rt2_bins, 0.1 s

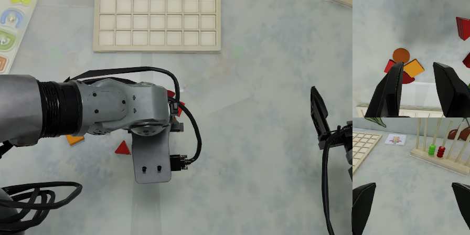R 275 -232 110, 93 19 -32, 20 -98 -1, 82. L 224 46 46, 0 0 -100, -8 100 0, 32. Camera 151 5 686, 13 1 -99, 3 -100 0

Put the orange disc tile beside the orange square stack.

0 128 128 128 128 128 128 0 129 126 128 128 129 124 161
